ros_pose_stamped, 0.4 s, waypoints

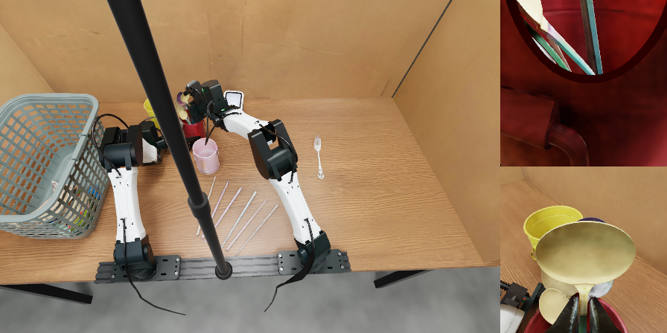R 557 146 161, 60 70 -39, 76 -65 -1, 7. L 541 156 31, 57 -81 -15, -82 -58 2, 89. Camera -181 -49 852, 55 -3 -84, -4 -100 1
right_pose: {position: {x: 0.5575, y: 0.1457, z: 0.1614}, orientation: {x: -0.758, y: -0.346, z: -0.501, w: 0.236}}
right_gripper: {position: 0.0072}
left_pose: {position: {x: 0.5412, y: 0.1563, z: 0.0307}, orientation: {x: 0.677, y: -0.342, z: 0.574, w: 0.307}}
left_gripper: {position: 0.0893}

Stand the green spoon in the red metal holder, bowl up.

right_pose: {position: {x: 0.5474, y: 0.1466, z: 0.1343}, orientation: {x: -0.757, y: -0.354, z: -0.495, w: 0.236}}
right_gripper: {position: 0.0000}
left_pose: {position: {x: 0.5413, y: 0.1564, z: 0.0308}, orientation: {x: 0.678, y: -0.342, z: 0.574, w: 0.307}}
left_gripper: {position: 0.0840}
